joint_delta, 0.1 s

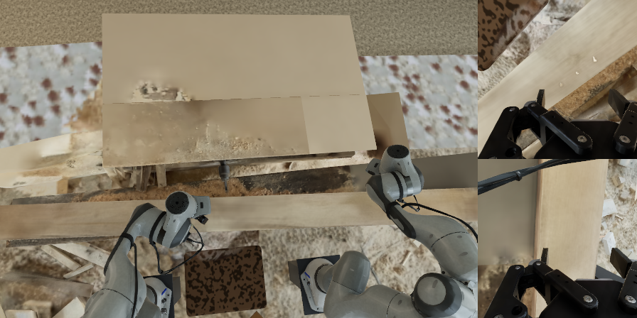R joints 60 -30 -89 -137 -53 107 -86, 315 -672 157, -36 -20 -91, -93 0 37, 85. L joints -20 -20 -16 -150 -7 130 14, 328 144 220, 0 0 -100, 69 72 0, 87. Camera 222 -21 1489, 23 -3 -97, -11 -99 1

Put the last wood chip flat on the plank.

done
